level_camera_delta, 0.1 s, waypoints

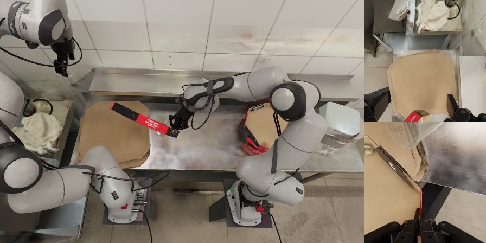R -35 1049 493, -54 71 -46, 84 52 -19, 4. L -458 665 599, -26 97 1, 5 0 100, 88. Camera 1284, 2 88 47, 100 -2 0

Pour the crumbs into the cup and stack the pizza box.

R532531483515507519497 L500500500500500500501
